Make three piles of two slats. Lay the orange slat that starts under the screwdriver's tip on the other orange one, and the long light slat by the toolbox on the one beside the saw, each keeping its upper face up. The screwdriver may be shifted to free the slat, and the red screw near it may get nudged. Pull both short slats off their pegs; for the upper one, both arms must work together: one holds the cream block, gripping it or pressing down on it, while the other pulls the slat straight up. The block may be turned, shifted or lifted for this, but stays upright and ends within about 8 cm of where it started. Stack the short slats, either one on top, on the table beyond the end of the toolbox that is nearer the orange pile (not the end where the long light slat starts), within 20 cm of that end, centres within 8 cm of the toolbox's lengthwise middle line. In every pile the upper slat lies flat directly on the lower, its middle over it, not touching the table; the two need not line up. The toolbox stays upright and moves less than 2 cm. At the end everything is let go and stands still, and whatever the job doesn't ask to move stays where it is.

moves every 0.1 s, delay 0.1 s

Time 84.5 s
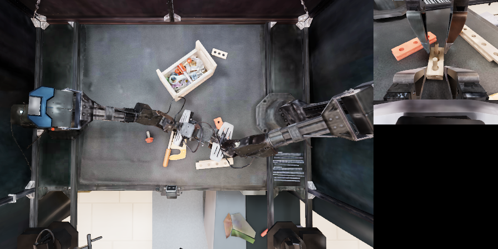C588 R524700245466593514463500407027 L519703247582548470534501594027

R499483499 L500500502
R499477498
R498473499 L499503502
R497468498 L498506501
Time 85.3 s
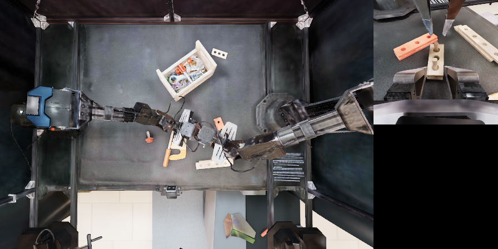C588 R525690245468594514463502407015 L519703247582549471533501594027

R496493500
R495493500
R495493499
R495493499 L501501500
R495493500 L502500499
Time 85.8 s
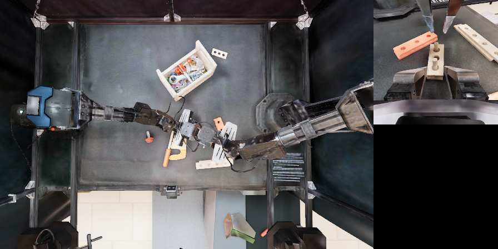C588 R525690245468594514464502407014 L519703247582549470533501594026

R496493500 L502501500
R496494500
R496494500
R495493499
R495493499
R496493500
R496494500
R496494500
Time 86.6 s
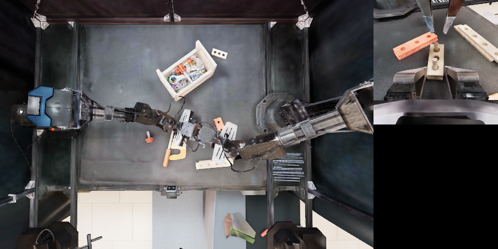C588 R524690245468594514464501407014 L519703247582549470533501594026

R496493499
R496494500
R495494500
R496494500
R495493499
R496494500
R496494499
R495493499
R495493499
R496494500
R496494499
R496494500
R496494499499500502530
R496494500499500502530
R496494500499500502519
R496494500
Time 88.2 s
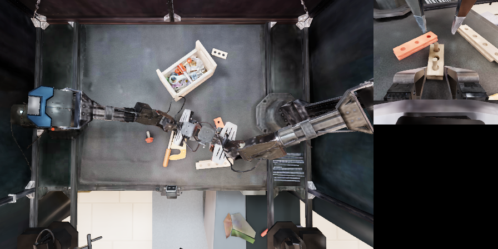C588 R524689245468594514464501407042 L519703247582549470533501594026

R496494500
R496494500
R496494500
R496503501
R496511502
R497511503
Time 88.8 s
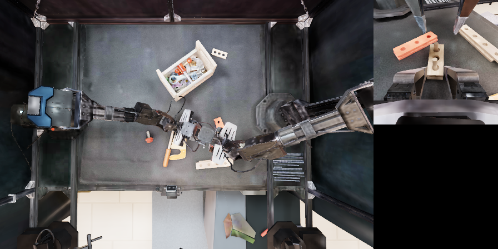C588 R524690244467593513465500406044 L519703247582549470533501594026

R499513504
R499514505
R499514505
R500513504
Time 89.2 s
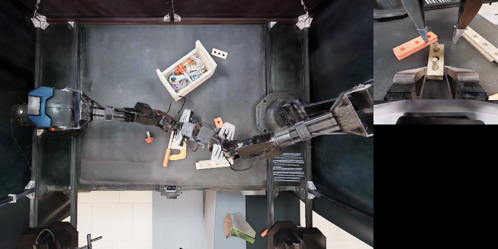C588 R524695244466593513465500406044 L519703247582549470533501594026

R499510504
R499508504
R500508504
R499508504
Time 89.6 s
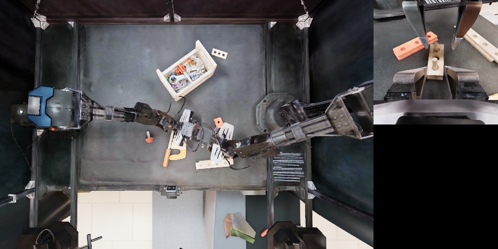C588 R523698244466593513465500406044 L519703247582549470533501594026

R500507505
R500506504
R500504505
R499502504
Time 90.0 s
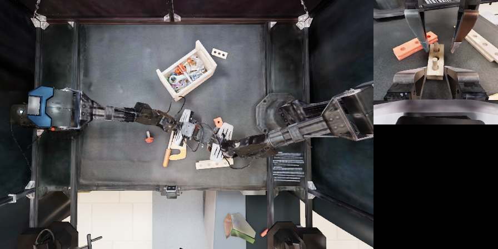C588 R523700244466593513465500406044 L519703247582549470533501594026

R499501504
R499500504
R499500504
R499500504
R500500504
R500500504
R499500504
R499500504
R500500504
R499500505
R500500504
R500500504
R500502505
R501503505
R501503505500502500495
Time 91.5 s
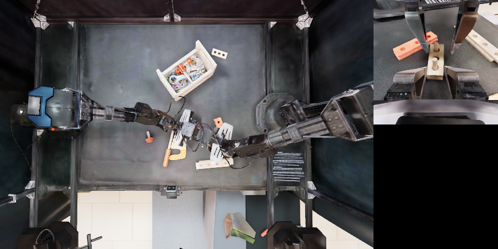C588 R523701244466593513465500406044 L519703247582549470533501594026

R500501504500502500495
R500501504
R500501504
R500500504
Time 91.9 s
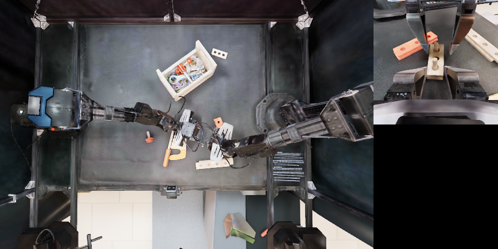C588 R524701244466593513465500406040 L519703247582549470533501594026

R500500505
R500500504500501500474
R500500504500501500474
R500500502500501501484
R499499501499501501487
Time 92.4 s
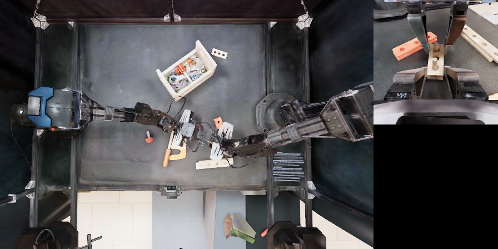C588 R524702245467593514464501407027 L519703247582549470534501594026

R498499501499500501487
R499499501499500501487
R499499501
hold
R498499501
hold
R498499501
hold
R498495501
R498492501
R499487501
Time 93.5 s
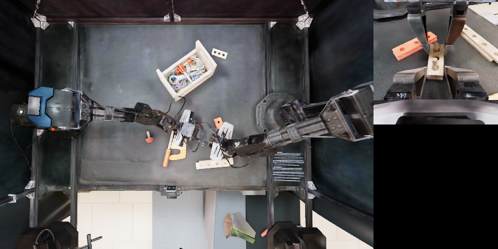C588 R524702245467593514464501407027 L519703247582549470534501594026

R498481501
R497475500
R494470500 L498503501
R493465500 L496506500
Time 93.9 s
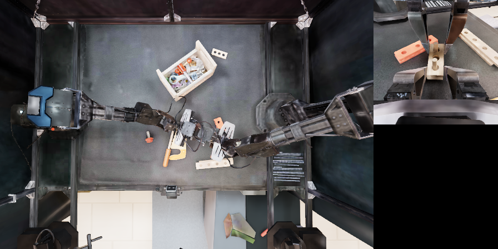C588 R525698245468594514464501407026 L520702247583548470533501594026

R494466500 L498501500
R495476500 L498501498
R496486500
R496492500 L498501500
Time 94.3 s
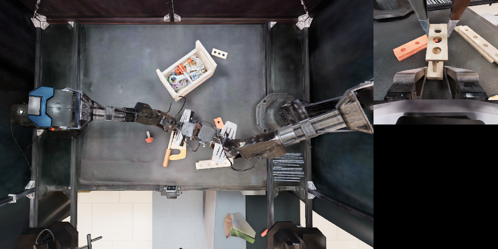C588 R524690245467594513464501407025 L520703247582548470533501594026

R496493501 L498501500
R495493500 L498501500
R496494501 L498502500
R495493500
R495493501
R496494501
R496494500
R496494500
R496494501
R496494501
R507493511 L499500500500500500521
R518492521 L499500500500500500521
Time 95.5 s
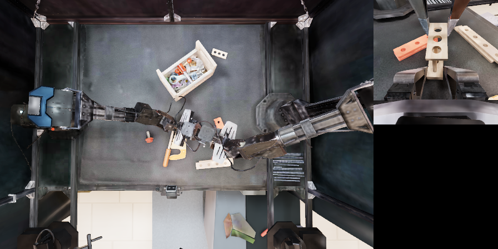C588 R525690245467593513464501407025 L520703247582549470533501594028

R526492529 L500499500500500499515
R519495523 L501499502
R519498525 L502499503
R522500529 L502499503
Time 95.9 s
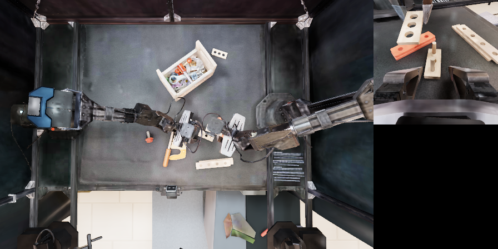C588 R531688252466593512465500406025 L519703246582549470534501594045

R525501536 L502499503
R518501527 L502499503
R517501527 L502499503
R517501531 L502499503
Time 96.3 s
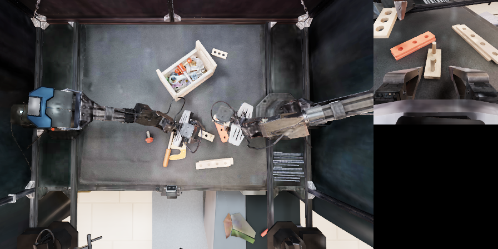C588 R538688262466593513465500406025 L519703246582548470534501594045

R520502539 L502499503
R514502529500503500490 L501500503
R512503529500503501490 L498493504
R512503531500500502490 L495485504500500499500
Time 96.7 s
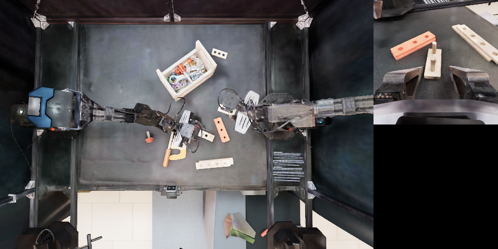C588 R544688272465593513465500406025 L519703246582549470534501594045

R514503540500501503490 L493476504500500497500
R510502530500503502490 L496477504500500497500
R508503530500503502490 L492469503499499496500
R506503532500500502490 L487462504499499495500
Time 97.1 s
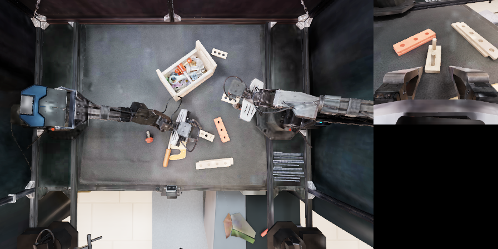C588 R547689284463592514467501406025 L515702247581550470534501594045

R508504542500502503490 L482459505499499495500
R507504530499504503490 L488466504500500496500
R503503529499503503490 L485469504500500496500
R501505532499500503490 L479471505500499497500
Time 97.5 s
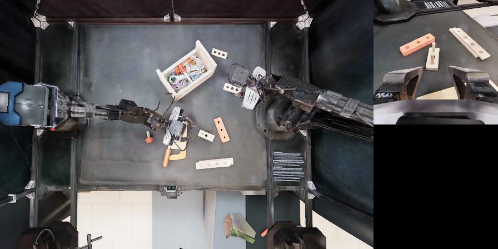C588 R549689295460590515469501405025 L509694249582549471533501594045

R500504542499502504490 L474469506499499497500
R498499534499504504490 L483474505500499497500
R494499533500503504490 L481477505500499497500
R491500536501501504490 L476479505
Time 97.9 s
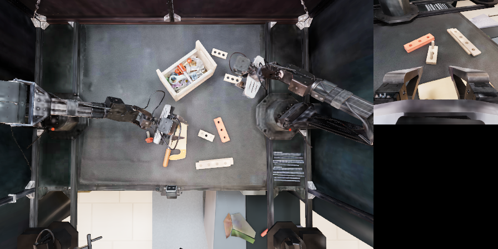C588 R550691306457589514470500405025 L500689250582549472532501595045

R491501544501501504490 L472476506500499497500
R494500534500502504490 L481480505500499497500
R492500534500502504490 L479482504499499497500
R489501538501501504490 L473483505
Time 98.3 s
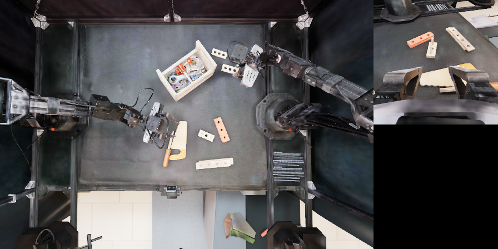C588 R548692317454588514472501404025 L491685252583549473530501595045

R488501542501501504490 L470481507500499497500
R487501538501502504490 L467482507500498497500
R488501534501502504490 L464484506500498497500
R488501528501501504490 L467486506
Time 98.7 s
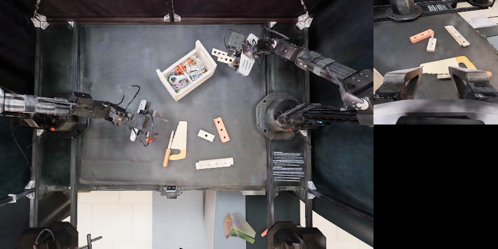C588 R543693328452586514473501404025 L479681254584549474529501596045

R489501526501501504490 L481490504
R490503524501501503490 L494494502
R493506517501502503490 L501496501
R497509511501502502490 L502496500
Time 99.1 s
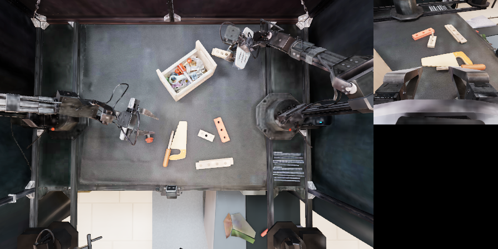C588 R540696335449585514474501403025 L472679256584548475528500596045

R499509507 L503495500
R500509505 L503495500
R500508503 L503495500
R501509501 L503495500
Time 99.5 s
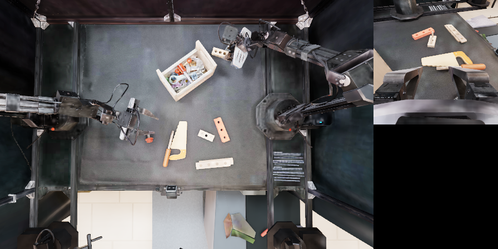C588 R539699337449584516473502404025 L472679256584548475528500596045

R502508501 L503496500
R502507501 L503496500
R502505500 L503496500
R502504500 L503496500
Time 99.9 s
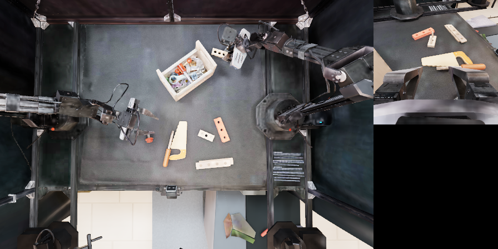C588 R539702337448584516473502404025 L472679256584548475528500596045

R502504499498501501520 L503496500
R503504499498501501520 L503496499
R504504498498501500515 L503496500
R505504499 L503495500
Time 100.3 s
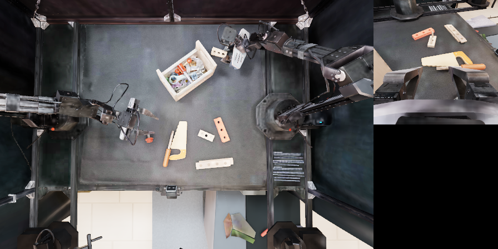C588 R538702337447584516474502404042 L472679256584548475528500596045

R505504500 L503496499
R504503500 L502496500
R505504499 L502496500
R505504499 L502496500
R504503500 L503496500
R505504499 L503496500
R505504500 L502496500
R505496499 L503496500
R505488499 L503496500
R506476500 L502497500
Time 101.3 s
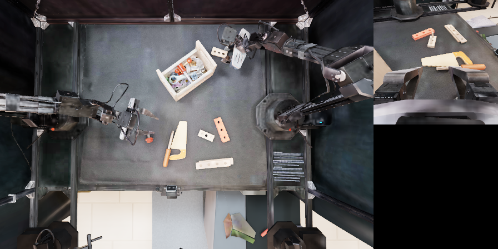C588 R538702337448584515474501404044 L472679256584548475528500596045

R505467502 L503496499
R503467505 L503496500
R503471505 L502497500
R504474505 L502496499
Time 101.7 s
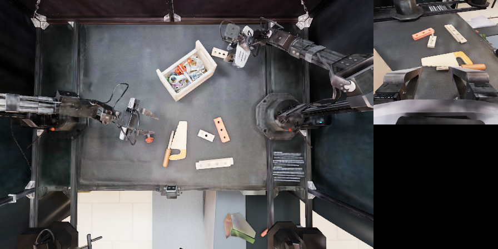C588 R540694335449585514474500404044 L472679256584548475528500596045

R504475506502502502500 L502497500
R504478506502502502500 L502496500
R503480506502502502500 L502497500
R502482505 L502497500
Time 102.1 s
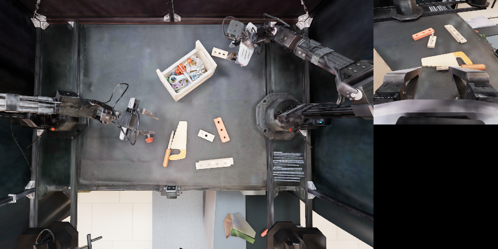C588 R541689335449585514474500404044 L472679256584548475528500596045

R502484505 L502497500
R501483505 L502497499
R502483506 L503496499
R501486506 L502497499
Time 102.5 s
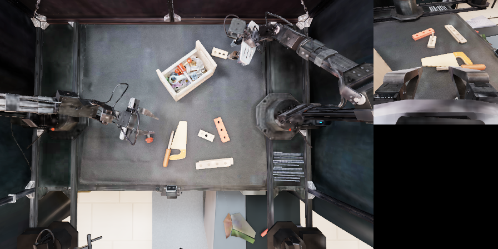C588 R542686335449585514474500404044 L472679256584548475528500596045

R501490506 L502497499
R500491505 L502497500
R500491506 L502497500
R500491506 L502497500
R500491506 L502497499
R500492505 L502496499
R500492506501502502500 L502497500
R500492505 L502497499
R501492506 L502497499
R500492506 L502497499
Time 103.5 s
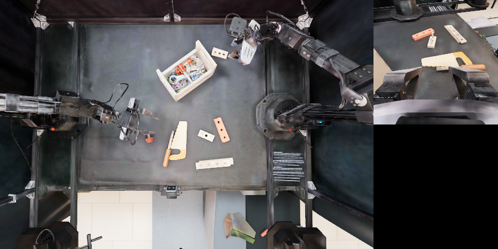C588 R542685335449585514474500403044 L472679256584548475528501596045

R500492506 L502497500
R500492505 L502497499
R500492506501502502500 L502497499
R500492506502502502500 L502497499
R500492505 L502497500
R500492505 L502497499
R500492505 L502497499
R500493505 L502497499
R500493505 L502496499
R500493505 L502498499
R500493504 L502497500
R500493505 L502497500
R500494504 L502497500
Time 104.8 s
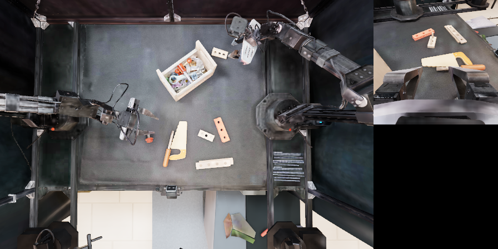C588 R542684335449585515474501404044 L472679256584548475528501596045

done
